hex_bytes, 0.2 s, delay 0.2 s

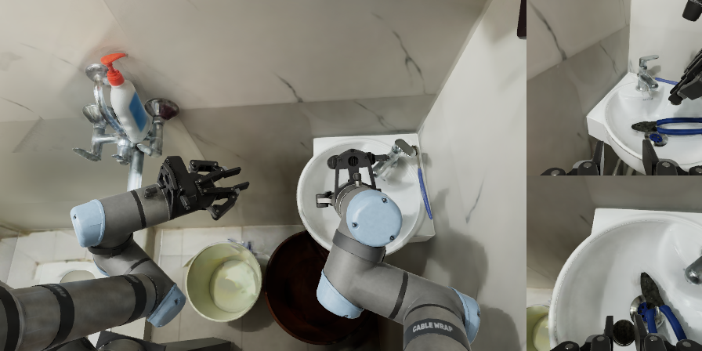R 87 805 274, -4 90 44, 100 1 6, 21. L -136 725 289, 79 45 42, 47 0 -88, 37. Camera 904, -11 92 37, 99 12 0

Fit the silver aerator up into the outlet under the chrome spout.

80080080080B7FE813FF3800800800800800800944
